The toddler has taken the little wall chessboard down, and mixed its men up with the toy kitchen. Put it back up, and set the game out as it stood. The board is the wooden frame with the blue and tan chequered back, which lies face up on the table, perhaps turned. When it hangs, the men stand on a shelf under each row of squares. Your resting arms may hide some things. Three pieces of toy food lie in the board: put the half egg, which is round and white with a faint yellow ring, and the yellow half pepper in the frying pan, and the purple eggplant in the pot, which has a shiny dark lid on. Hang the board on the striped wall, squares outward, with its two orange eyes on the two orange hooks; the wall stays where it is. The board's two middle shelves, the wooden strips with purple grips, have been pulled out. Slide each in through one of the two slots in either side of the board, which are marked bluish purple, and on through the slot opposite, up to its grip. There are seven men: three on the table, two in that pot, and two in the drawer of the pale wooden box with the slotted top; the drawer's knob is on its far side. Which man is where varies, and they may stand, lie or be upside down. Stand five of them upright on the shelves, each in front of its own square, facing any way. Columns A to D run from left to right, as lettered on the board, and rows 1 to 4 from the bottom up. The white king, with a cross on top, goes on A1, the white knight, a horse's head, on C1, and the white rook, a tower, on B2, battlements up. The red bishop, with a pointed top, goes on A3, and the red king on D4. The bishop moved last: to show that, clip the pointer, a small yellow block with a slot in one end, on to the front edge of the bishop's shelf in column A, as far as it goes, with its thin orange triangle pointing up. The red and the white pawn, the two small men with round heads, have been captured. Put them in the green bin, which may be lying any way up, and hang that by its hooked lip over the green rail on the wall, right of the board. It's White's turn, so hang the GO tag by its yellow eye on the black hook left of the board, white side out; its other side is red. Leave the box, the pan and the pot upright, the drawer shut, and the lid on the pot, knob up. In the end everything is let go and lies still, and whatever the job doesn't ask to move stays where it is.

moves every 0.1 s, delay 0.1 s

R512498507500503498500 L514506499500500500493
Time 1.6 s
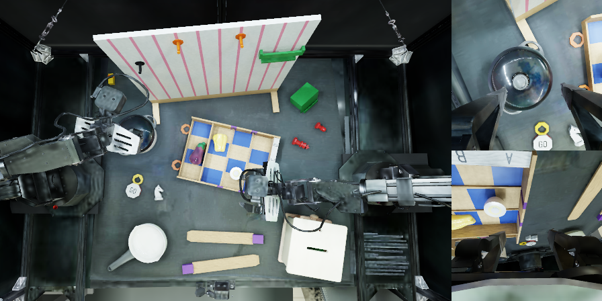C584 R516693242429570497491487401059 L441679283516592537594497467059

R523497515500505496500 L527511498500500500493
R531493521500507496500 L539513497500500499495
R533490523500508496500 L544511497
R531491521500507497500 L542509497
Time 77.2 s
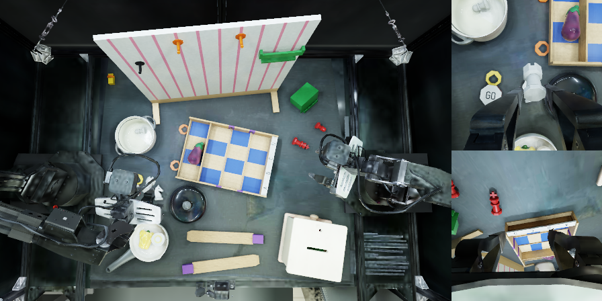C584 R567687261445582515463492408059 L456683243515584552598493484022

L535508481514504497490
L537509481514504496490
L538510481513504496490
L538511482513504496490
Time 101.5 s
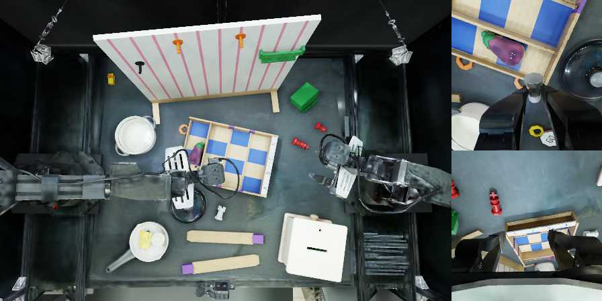C584 R567687261445582515463492408059 L479694254510599513518511402011

L526494479498500498490
L526495480498500498490
L530497478497500497490
L535498473497501497490
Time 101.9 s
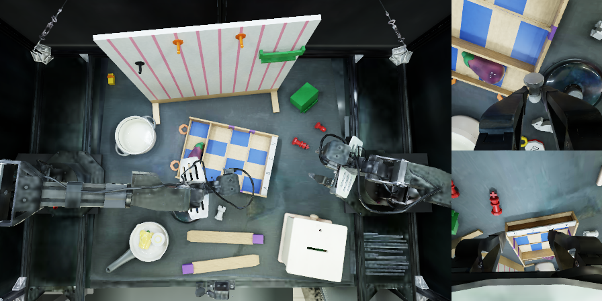C584 R567687261445582515463492408059 L488696247509599511518509402011

L525494479498501497490
L525495479498501497490
L530498477497500496490
L535500474496500497490
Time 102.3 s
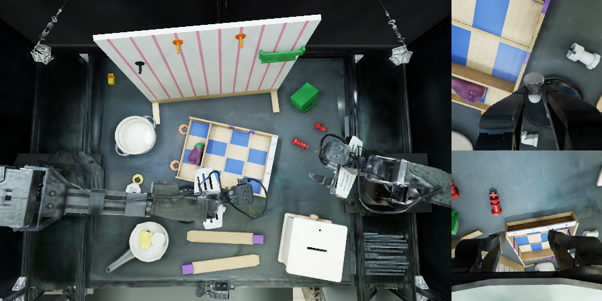C584 R567687261445582515463492408059 L497699240510599508518507402011

L535501472496501497490
L533500473497501497490
L529499476497500496490
L525496480497500496490
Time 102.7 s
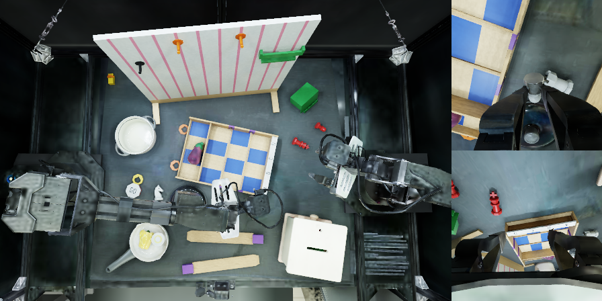C584 R567687261445582515463492408059 L507704232510599505518503402011

L517492487498501496490
L515490490499501496490
L515490490499501496490
L514491490498500497490
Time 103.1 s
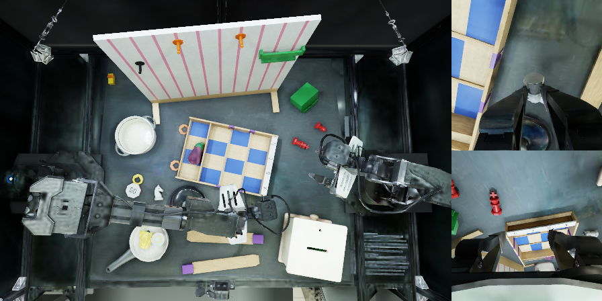C584 R567687261445582515463492408059 L511707228510599504518502402011

L513490490498500497490
L512489491499501496490
L512488492499501496490
L511488492499501496490
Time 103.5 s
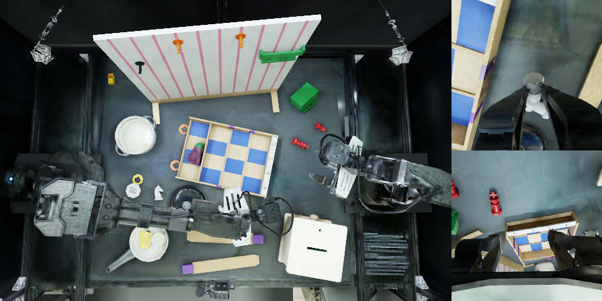C584 R567687261445582515463492408059 L513709226510599503518501402011

L511488492499501496490
L510487493499500497490
L508485494499500497490
L507485495499501497490
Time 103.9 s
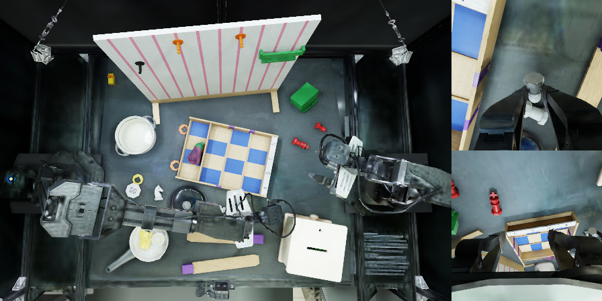C584 R567687261445582515463492408059 L514710225510599503519501402011

L506484496499501496490
L506484496499501496490
L506484497499501496490
L505484497499501496490
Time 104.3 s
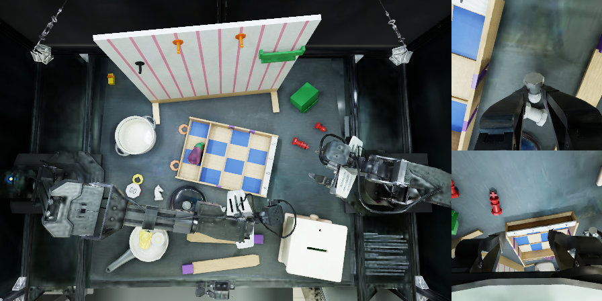C584 R567687261445582515463492408059 L515710225510599503519501402011

L505484497499501496490
L505484497499501497490
L504484497499501497490
L504485497499501497490
L505484498499501496490
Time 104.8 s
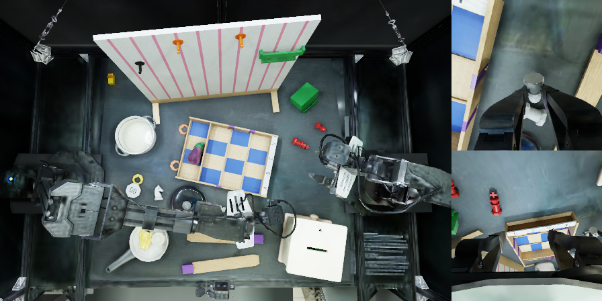C584 R567687261445582515463492408059 L515710225510599503519501402011

L504485497499501497490
L505484498499501497490
L504485497500501497490
L505485498500501497490
L506484498499501496490
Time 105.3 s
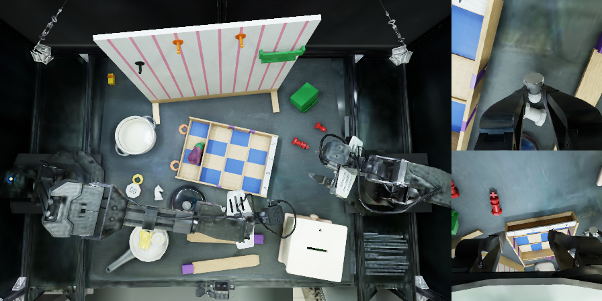C584 R567687261445582515463492408059 L515710225510599503519501402011

L505484498499501496490
L505490497499501496490
L504497497500501497490
L504500497
L503498497
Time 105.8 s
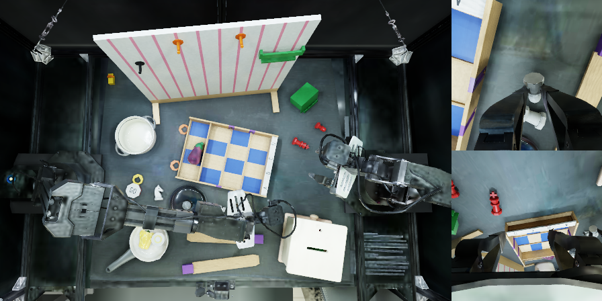C584 R567687261445582515463492408059 L515712225511599502519500402011

L503497498
L503496498
L502496498
L503495498
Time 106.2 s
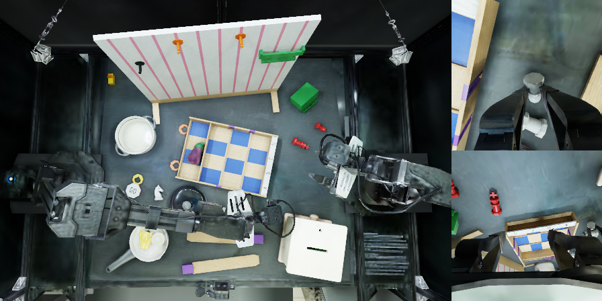C584 R567687261445582515463492408059 L515715225511599503519500402011

L503495498
L503496498
L503494498
L502494498
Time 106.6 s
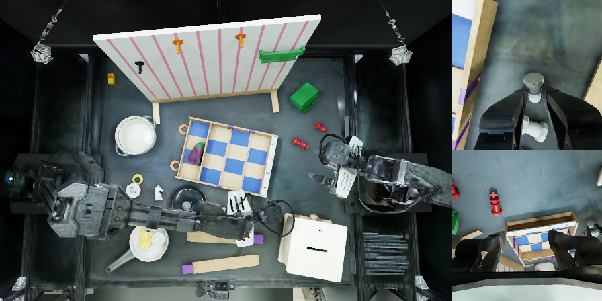C584 R567687261445582515463492408059 L516716224512599502519500402011

L502494498
L502494498
L501494498
L502494498
L502494498
L502493498
L501494498
L501494498
L502494498
L502494498
L501494498
L502494498
L502494498500500498526
L502494498500500498526
L501494498500501499520
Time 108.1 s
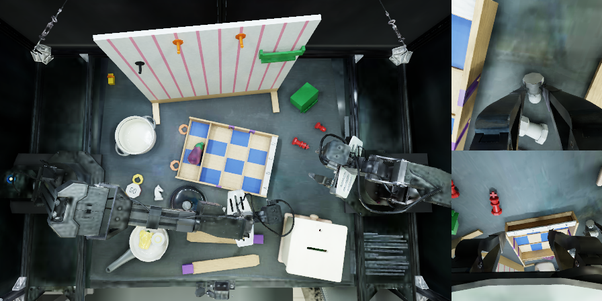C584 R567687261445582515463492408059 L515717225511599503519500402032

L503489497
L503488498
L503487497499501497500
L503487497499501497500
L503488497
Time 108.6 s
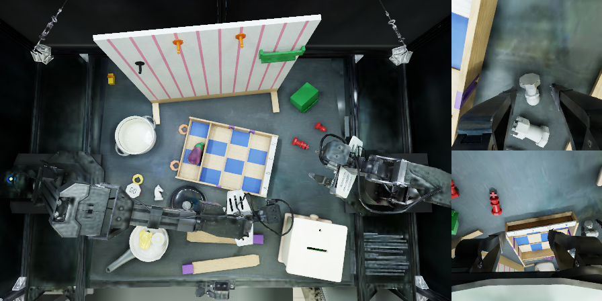C584 R567687261445582515463492408059 L515718225511599503519500402036

L503488498
L503487498
L503487498
L503487498
L503487498
L503487498
L503488498
L503487498
L503487498
L503487498
L503487498
L503488498
L503488498
L503489498
L503488498
L503488498
L502475498
L500464499
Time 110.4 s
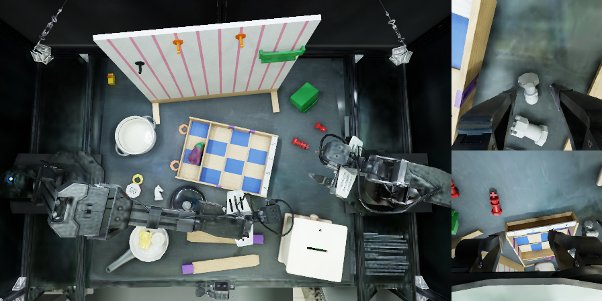C584 R567687261445582515463492408059 L515715224512599502519500402036

L498458503500499499500
L497456507500497499500
L492467520499490499500
L488477531498483499500
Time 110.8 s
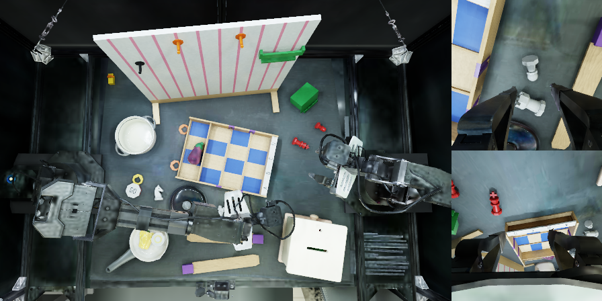C584 R567687261445582515463492408059 L513703225511599502522500402036

L490488529498485500500
L488494533499484501500
L483496534499482502500
L480495537498479501505
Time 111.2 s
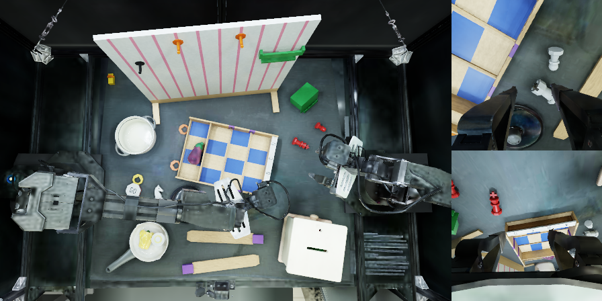C584 R567687261445582515463492408059 L507700235510599503541499409036

L480496540498478501505
L480497539498478501500
L480499536498478502500
L479501534498478502500
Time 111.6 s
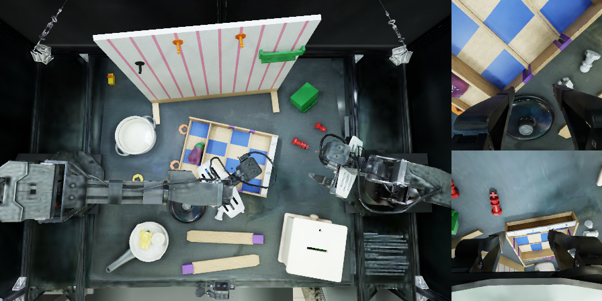C584 R567687261445582515463492408059 L500699247508600503564497423040

L478503533498478502500
L478505532498478502500
L478506532498478503500
L478508530498478503500
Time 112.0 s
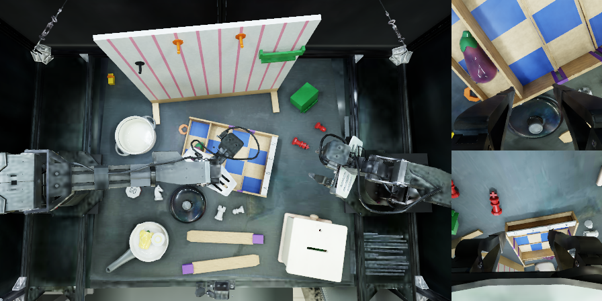C584 R567687261445582515463492408059 L492699257505600502582497442040

L479508527498480502500
L485507519499486502500
L486507516499488502500
L488508514499488502500
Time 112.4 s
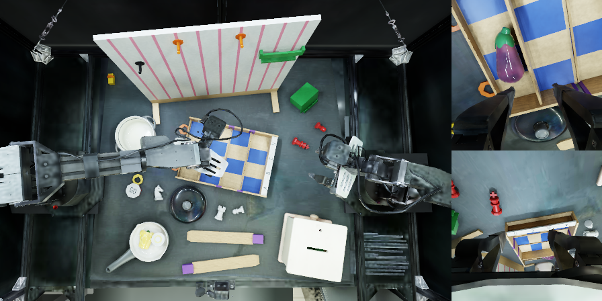C584 R567687261445582515463492408059 L486701263503600501591498458040

L488508515499488502500
L490507514499490502500
L492506510499493502500
L494506508499494501500
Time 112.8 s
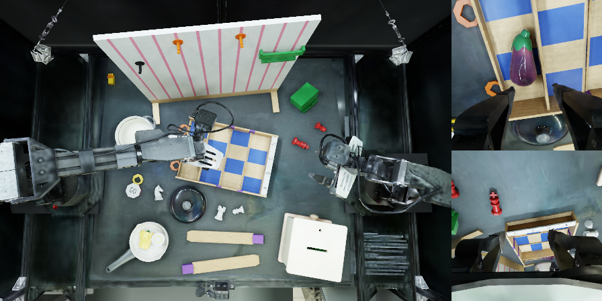C584 R567687261445582515463492408059 L483702266502600501595499469040

L494506508499494501500
L493506509500493502500
L493506509500493502500
L493506508500494502500
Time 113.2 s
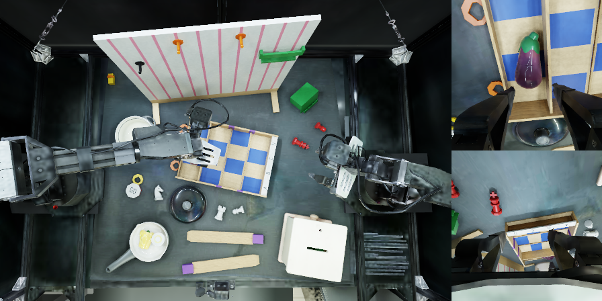C584 R567687261445582515463492408059 L482703267501600500597499475040

L494506508500495501500
L496505507500496501500
L497504506
L498504505
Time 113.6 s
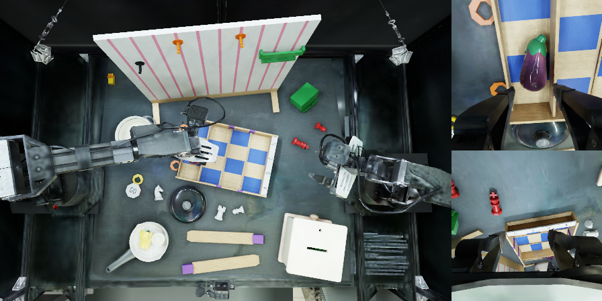C584 R567687261445582515463492408059 L481703268501600500597499478040

L498504504
L498504504
L498504504
L498504504
L497504504
L498504504
L498504504
L498503504
L498503503
L498503502
L499503503
L498503502
L499503502
L499503501
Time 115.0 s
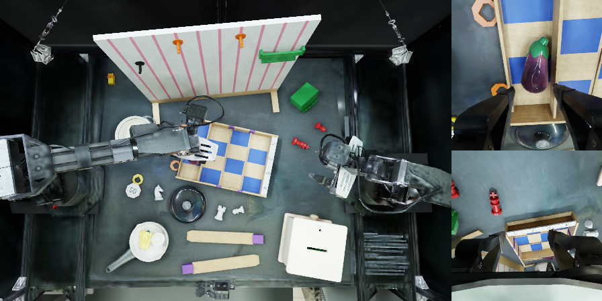C584 R567687261445582515463492408059 L480703269501600500598499479040

L499503501
L499503501
L500503501
L499503501
L499503501
L500502501
L499503501
L500503501
L500504501499500496500
L500505501497500491500
L501503501496500485500
L501502501496500481500
L501503500497500484500
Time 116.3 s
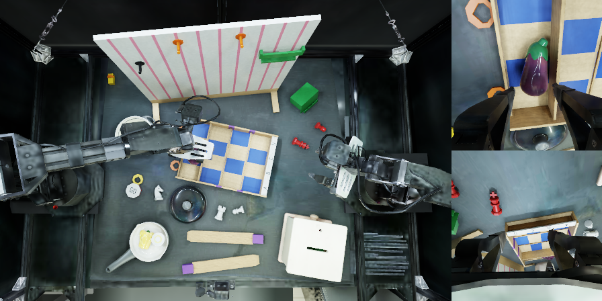C584 R567687261445582515463492408059 L480705269516599496597484479040

L501504501498500489500
L501506500499501494500
L501507500
L501507500
